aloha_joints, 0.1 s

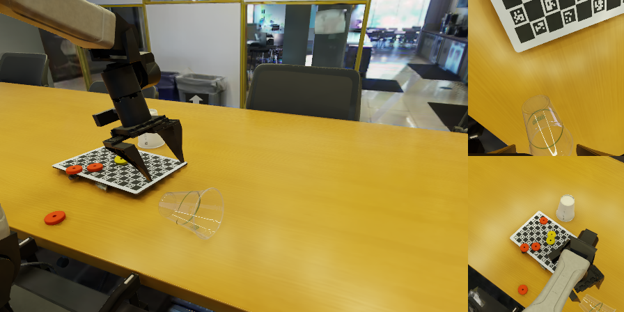R joints 5 103 81 -68 15 -63, 315 -57 115, 3 -26 -97, 92 -36 12, 74. Camera -82 -365 377, 83 34 -45, 38 -93 0
[0.081, 1.791, 1.414, -1.185, 0.262, -1.104, 1.00]

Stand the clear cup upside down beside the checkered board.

[0.095, 1.825, 1.346, -1.159, 0.300, -1.314, 1.00]
